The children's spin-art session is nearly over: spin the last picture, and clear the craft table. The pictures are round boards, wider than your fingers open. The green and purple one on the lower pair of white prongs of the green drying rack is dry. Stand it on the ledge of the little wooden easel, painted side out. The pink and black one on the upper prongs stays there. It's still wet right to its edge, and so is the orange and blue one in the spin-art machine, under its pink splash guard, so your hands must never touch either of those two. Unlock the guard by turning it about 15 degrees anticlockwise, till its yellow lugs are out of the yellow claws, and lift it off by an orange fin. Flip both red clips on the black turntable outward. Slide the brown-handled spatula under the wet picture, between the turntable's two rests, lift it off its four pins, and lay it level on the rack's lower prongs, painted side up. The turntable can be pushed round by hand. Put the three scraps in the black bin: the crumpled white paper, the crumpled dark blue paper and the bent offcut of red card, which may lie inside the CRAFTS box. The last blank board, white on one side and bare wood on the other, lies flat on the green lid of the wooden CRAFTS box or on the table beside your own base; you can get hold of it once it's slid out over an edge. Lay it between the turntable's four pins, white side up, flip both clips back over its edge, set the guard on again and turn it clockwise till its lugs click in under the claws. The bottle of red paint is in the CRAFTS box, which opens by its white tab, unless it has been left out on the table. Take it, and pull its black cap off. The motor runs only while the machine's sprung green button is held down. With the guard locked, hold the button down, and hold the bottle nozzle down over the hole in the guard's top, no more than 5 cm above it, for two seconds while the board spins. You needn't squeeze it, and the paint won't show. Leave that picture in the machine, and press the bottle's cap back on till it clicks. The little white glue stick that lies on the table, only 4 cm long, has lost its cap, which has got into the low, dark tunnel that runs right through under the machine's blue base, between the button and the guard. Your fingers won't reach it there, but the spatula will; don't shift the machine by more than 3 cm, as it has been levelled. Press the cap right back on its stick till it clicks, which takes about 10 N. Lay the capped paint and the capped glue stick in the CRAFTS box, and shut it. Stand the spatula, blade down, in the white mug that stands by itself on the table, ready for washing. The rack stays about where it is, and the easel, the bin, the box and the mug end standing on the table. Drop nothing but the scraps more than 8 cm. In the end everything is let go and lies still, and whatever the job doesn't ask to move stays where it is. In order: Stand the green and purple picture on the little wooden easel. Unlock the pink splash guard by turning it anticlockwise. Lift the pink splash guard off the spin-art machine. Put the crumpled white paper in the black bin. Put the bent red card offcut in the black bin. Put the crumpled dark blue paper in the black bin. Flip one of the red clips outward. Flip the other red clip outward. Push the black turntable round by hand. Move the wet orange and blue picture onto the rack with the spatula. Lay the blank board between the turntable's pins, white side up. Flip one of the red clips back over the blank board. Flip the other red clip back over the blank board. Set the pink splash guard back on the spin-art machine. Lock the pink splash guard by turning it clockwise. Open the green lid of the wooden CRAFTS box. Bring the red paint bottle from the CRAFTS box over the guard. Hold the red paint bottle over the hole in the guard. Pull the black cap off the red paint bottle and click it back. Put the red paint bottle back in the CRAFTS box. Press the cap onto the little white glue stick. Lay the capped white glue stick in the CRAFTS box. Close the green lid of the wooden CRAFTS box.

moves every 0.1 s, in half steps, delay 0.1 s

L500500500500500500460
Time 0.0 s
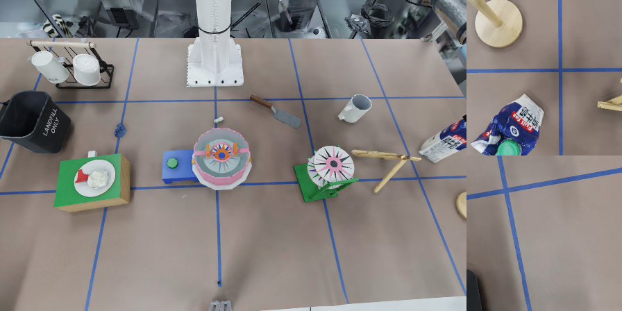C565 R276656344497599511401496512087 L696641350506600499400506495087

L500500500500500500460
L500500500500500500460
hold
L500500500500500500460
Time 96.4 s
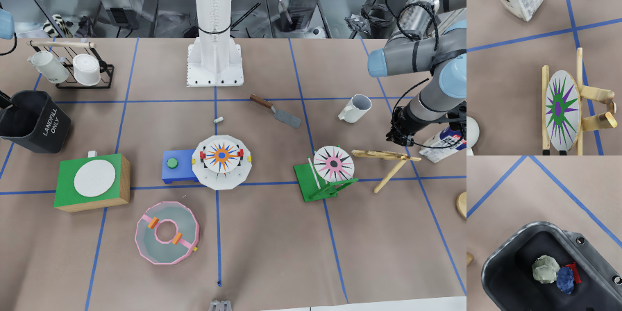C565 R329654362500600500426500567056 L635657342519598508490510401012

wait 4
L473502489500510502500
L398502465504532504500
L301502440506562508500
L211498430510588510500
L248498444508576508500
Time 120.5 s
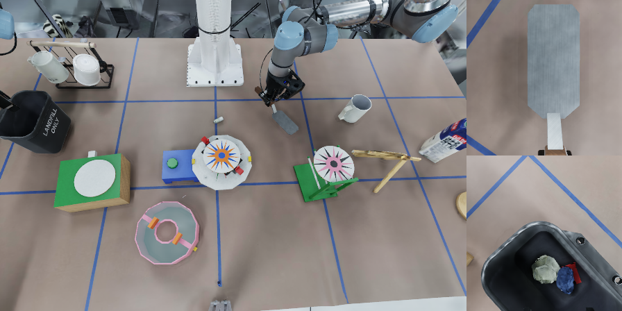C565 R329654362500600500426500567056 L544687396500600499419500442021

L490472451498578498490
L492474456498572498490
L492476462500564498490
L494480468500554498490
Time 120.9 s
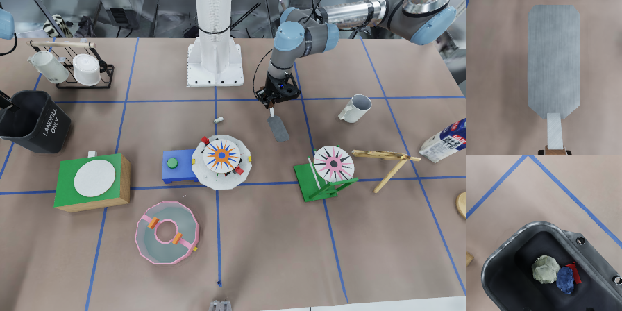C565 R329654362500600500426500567056 L543683390500600498403500474021

L495486478500540500490
L497490486500526500490
L498496492500514500490
L500498496500506500490
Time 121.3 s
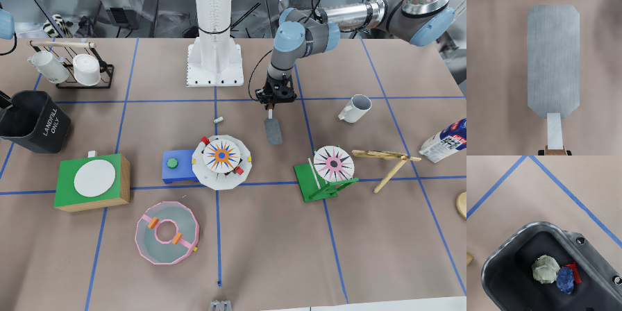C565 R329654362500600500426500567056 L542681387500600498401500489021

hold
hold
hold
hold
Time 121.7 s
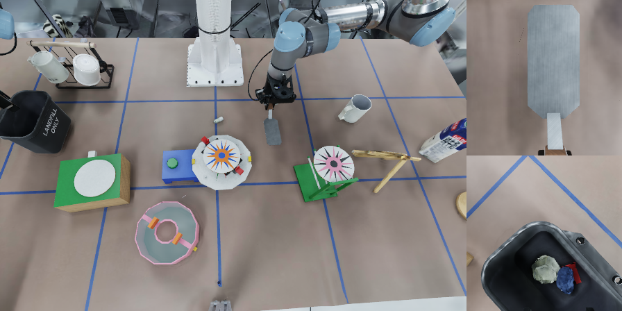C565 R329654362500600500426500567056 L542681387500600498400500491021

L500500498500504500490
L498498496500512500490
L498496492500526500490
L497492486500542500490
L495490482500556500490
L495488478500570498490
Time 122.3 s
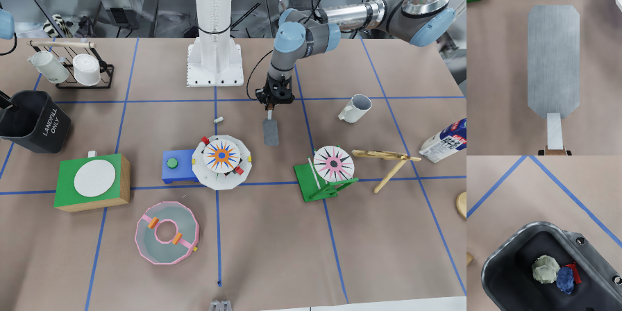C565 R329654362500600500426500567056 L542681386500600498400500501021

L493486476502580498490
L493484474502584498490
L493484474502586500490
L493484474502582500490
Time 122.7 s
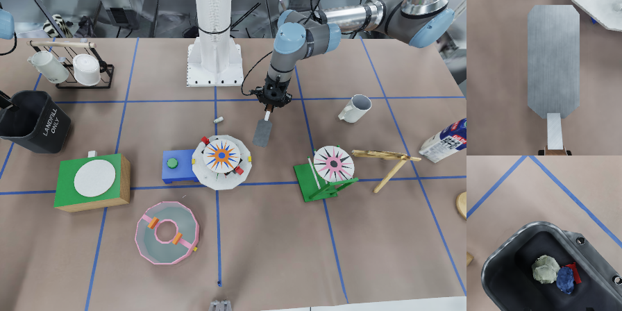C565 R329654362500600500426500567056 L541679383500600499407501536021

L493484476500576500490
L495486480500564500490
L497490486500548500490
L498494490500532500490
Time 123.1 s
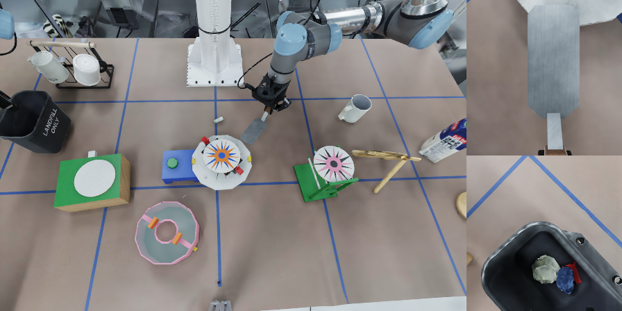C565 R329654362500600500426500567056 L541677380500600499420500560021

L498496496500518500490
L498498498500508500490
hold
hold
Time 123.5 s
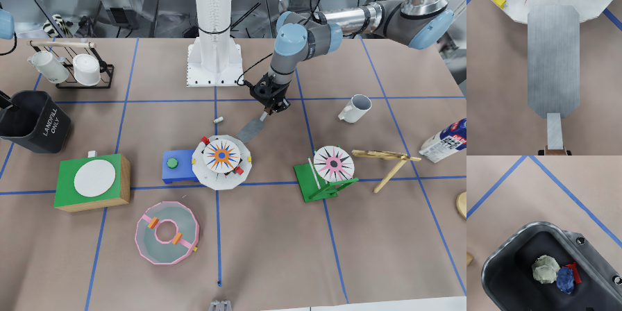C565 R329654362500600500426500567056 L540677379500600499427501568021

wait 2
L492500492
L485500483
L477500475
L471500469
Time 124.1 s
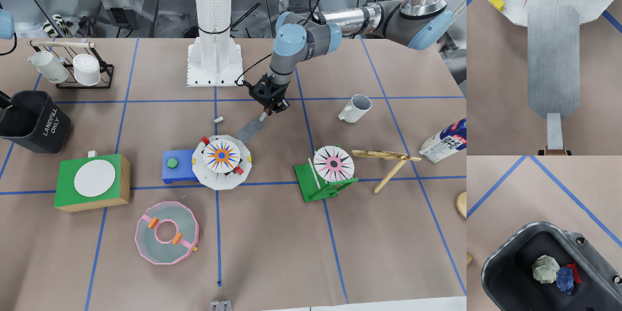C565 R329654362500600500426500567056 L539677378500600499427500568021

L468500466
L468498464
L466498464
L466498464
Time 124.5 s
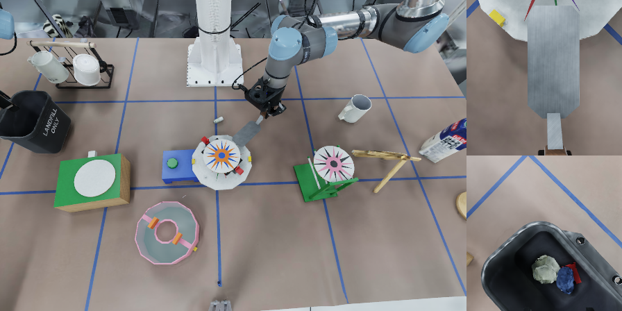C565 R329654362500600500426500567056 L536677374500600499427500568021

L466500462
L466500462
L466500462
L466500464
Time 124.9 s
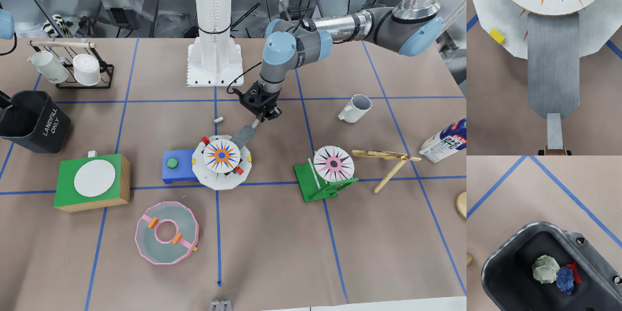C565 R329654362500600500426500567056 L531677369500600499427500568021

L466500464
L466500464
L466500464
L468500462
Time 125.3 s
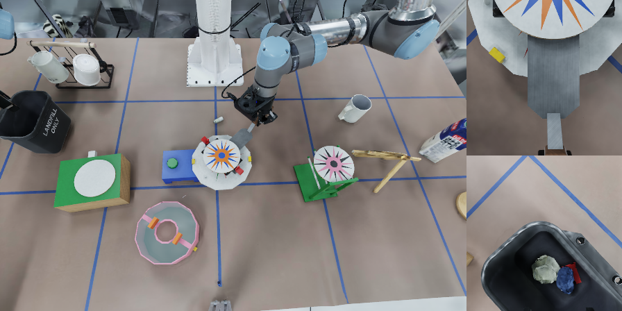C565 R329654362500600500426500567056 L528677366500600499427500568021

L468500462
L468500462
L466500462
L466500464
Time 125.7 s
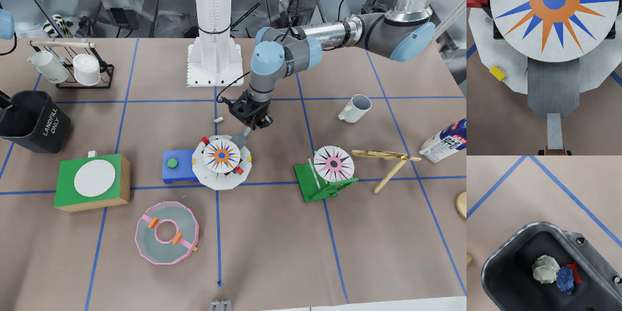C565 R329654362500600500426500567056 L524677361500600499427501568021

L466498464
L466498464
L466498464
L468500464
